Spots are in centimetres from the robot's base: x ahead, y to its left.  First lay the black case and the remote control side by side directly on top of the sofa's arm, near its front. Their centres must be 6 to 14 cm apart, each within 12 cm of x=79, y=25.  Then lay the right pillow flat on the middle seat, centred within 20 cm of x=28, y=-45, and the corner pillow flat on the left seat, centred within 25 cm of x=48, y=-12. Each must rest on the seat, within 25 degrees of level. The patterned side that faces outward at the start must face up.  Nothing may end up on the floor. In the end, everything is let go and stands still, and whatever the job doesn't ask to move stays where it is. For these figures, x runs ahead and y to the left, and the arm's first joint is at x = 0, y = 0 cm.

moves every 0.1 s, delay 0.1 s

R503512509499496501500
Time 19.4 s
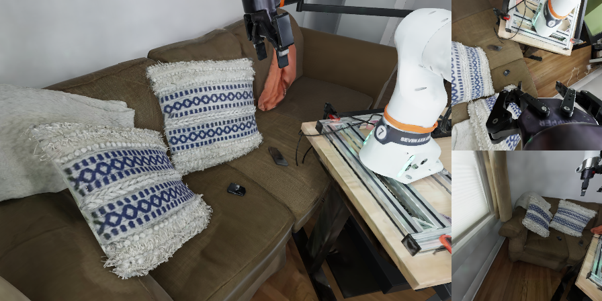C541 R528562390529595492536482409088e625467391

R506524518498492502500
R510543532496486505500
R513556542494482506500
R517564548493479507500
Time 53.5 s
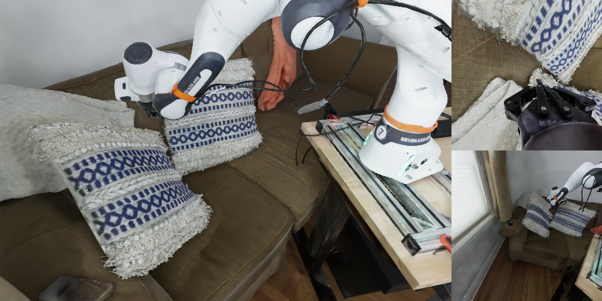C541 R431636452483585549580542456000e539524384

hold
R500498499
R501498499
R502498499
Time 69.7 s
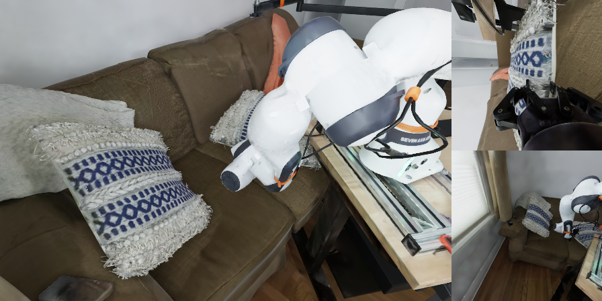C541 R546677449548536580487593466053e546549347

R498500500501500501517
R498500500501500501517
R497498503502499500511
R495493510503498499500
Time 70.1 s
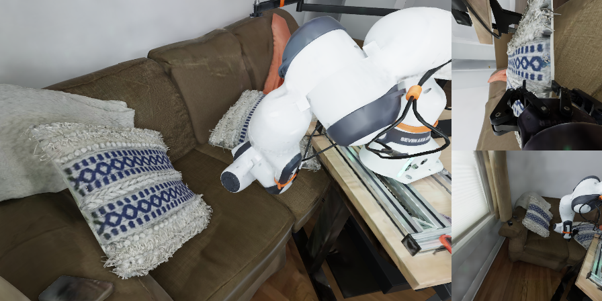C541 R547679446549539578486592463070e546549347

R494492513504498499500
R494492513504498499500
R494492512504498499500
R495492512503498499500
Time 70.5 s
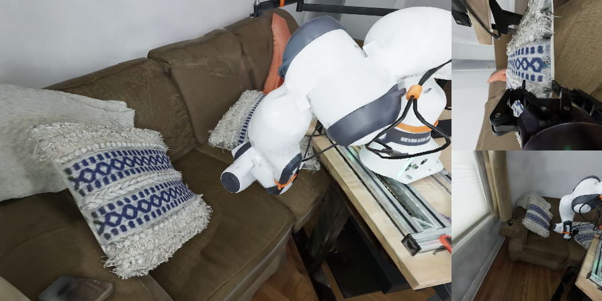C541 R546678447549539578485592464070e546549347

R496493510503498499500
R498496507
R499499503
R500511500
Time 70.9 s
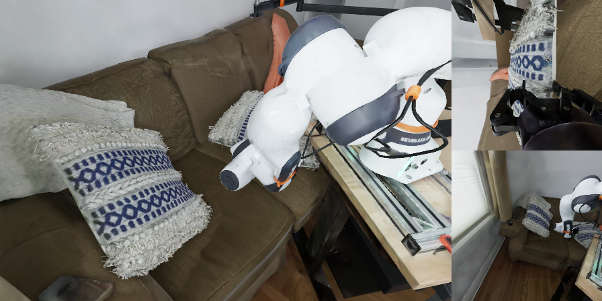C541 R545676449548537580487593465070e546549347

R499522499
R499533498
R500541496
R498539488
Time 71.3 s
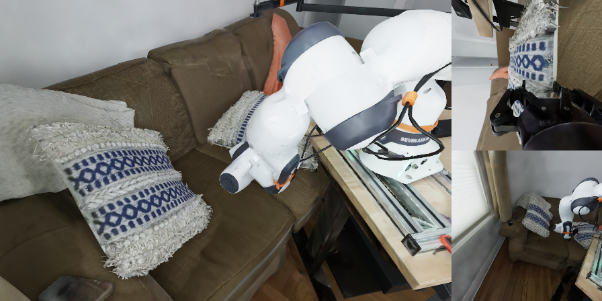C541 R544680450547535581488593466070e546553347

R496535480
R491523470e498509505
R488514462499501500500e500499501
R487492461501495497500
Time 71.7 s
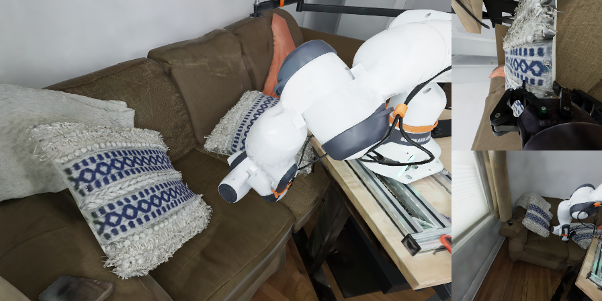C541 R541686447546533582490594468070e546558347

R487473464502488493500
R489456458504481490500
R492446451505476487500
R496444440506473485500
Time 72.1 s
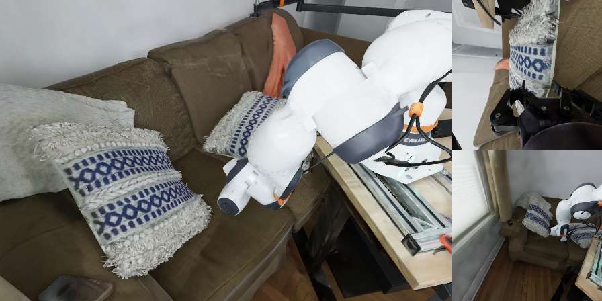C541 R535677439534525591503596473070e551554339

R499448432506472484500
R501454428505472483500
R503460427505473483500
R501466429505474482500
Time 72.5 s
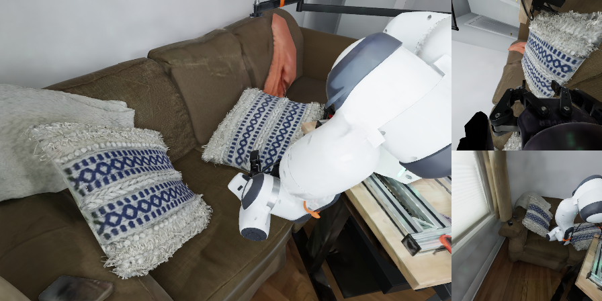C541 R530662420507511599525596488070e565546324

R498471431505474481500
R493479434504474481492
R489485435504474481492
R485493436505474481487
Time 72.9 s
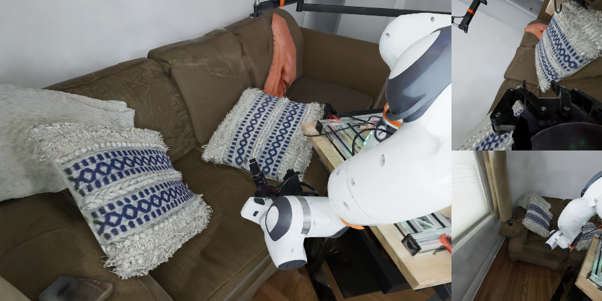C541 R524653401479503598541591506062e579541314

R482498437506475481493
R478505437506474480485
R473511437507474480491
R469517436507474481483
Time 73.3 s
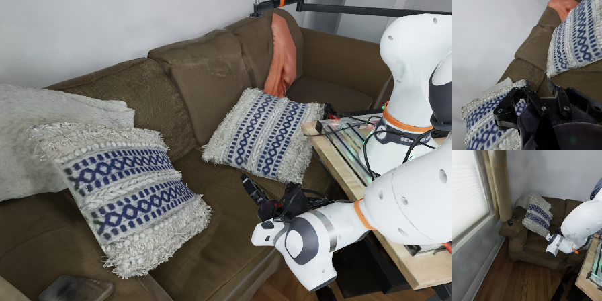C541 R514651383451501587551581528045e588539310

R467523437507474481490
R465527438507474480482
R464531439507473480490e507512497
R463532440507473480482
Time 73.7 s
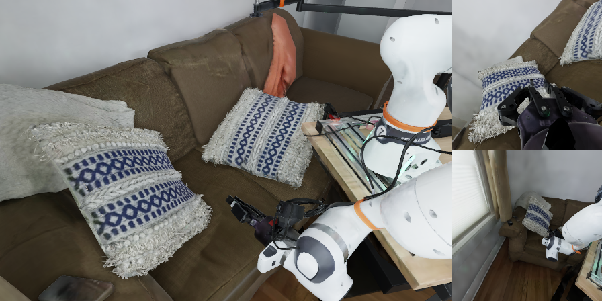C541 R501653364429503570552569550025e592540309

R462533440507473480490
R464532441507474480482
R465532442508475480491
R473530450507478482487
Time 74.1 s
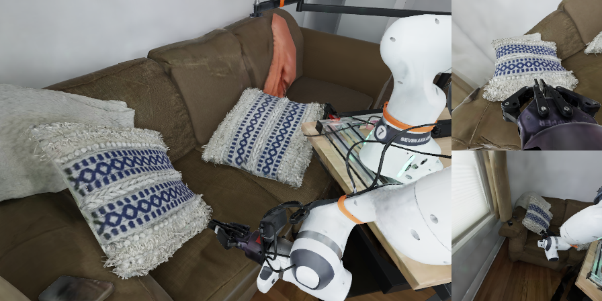C541 R486658346413511547545555570004e592542308

R479528458506482484495
R492525473503489488500
R501522485501495491500
R508520493500498493500
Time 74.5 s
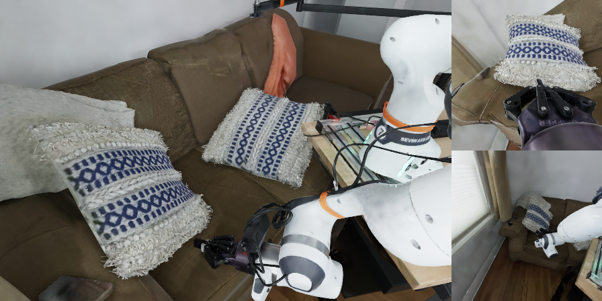C541 R478660337408516535538548579000e591543309

R510520496500499494500
R510519496499500494500
R510518496499500494500
R509514497499500496500
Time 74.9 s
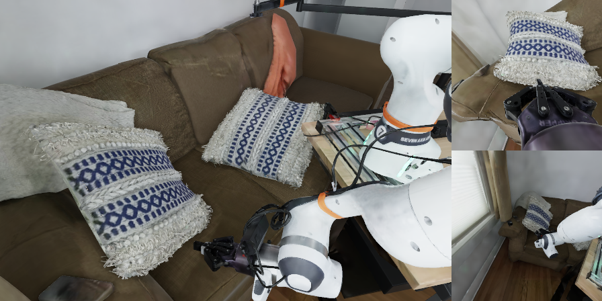C541 R479663336408519534538546580000e592544308

R506509498
R504504500
R502502501
R501500502
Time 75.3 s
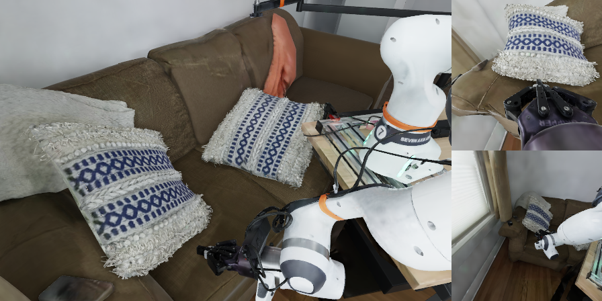C541 R481665335408521533539545580000e593545308

R500499502
hold
hold
hold
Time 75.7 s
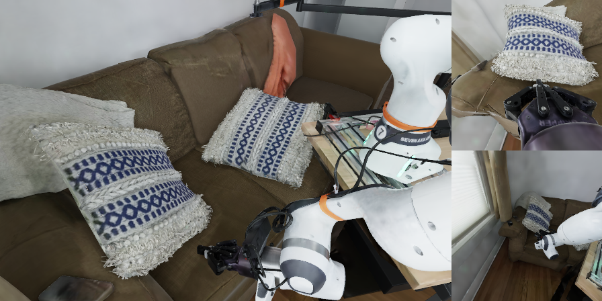C541 R481665336408521534539546580000e592546308

R488511500498499501500
R477523500497498502500
R463538500495496504500
R453551502493494505500
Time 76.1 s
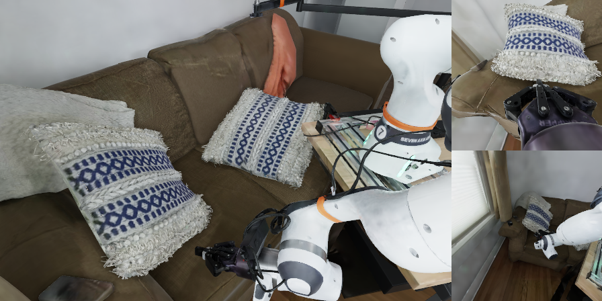C541 R477668335408520533538548579000e590551309

R446559501491493506500
R443563500491491507500e450569537
R444558499492491506500e449562543
R446550499492493506500
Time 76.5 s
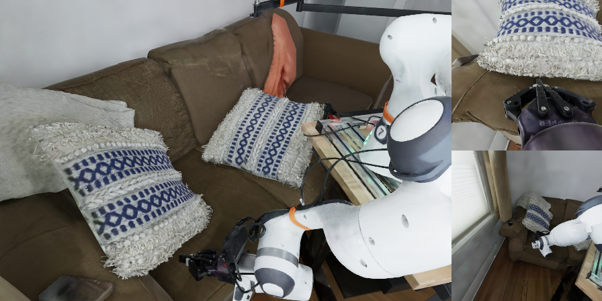C541 R463683337405517526531554578000e580566316

R452534501493495505500
R457521501495496504500
R467510502497496504500e468513532
R474503505498497503500e471504527
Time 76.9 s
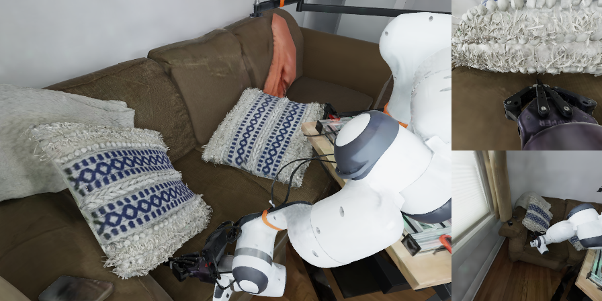C541 R451692340404516523528558577000e570576326

R481499510498498503500
R484497513
R492493508499500502500e482488512
R499491504500500501500e484483507
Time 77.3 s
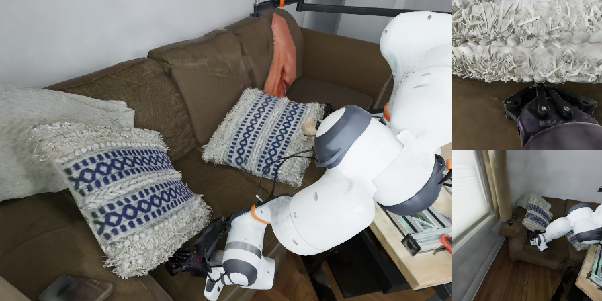C541 R446692345404515522527558577000e565577331

R507487501502501501500
R512482501505503500500
R520474500510505499500
R527469500514507497500e496456486
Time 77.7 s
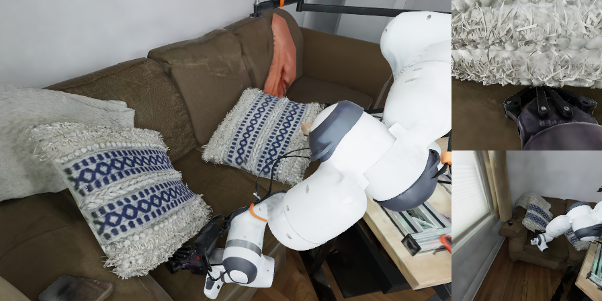C541 R447691345404514524528555579000e563574331

R534465502517509497500e498452484
R538461505518510497500
R543464511517511498500
R546468515515512498500
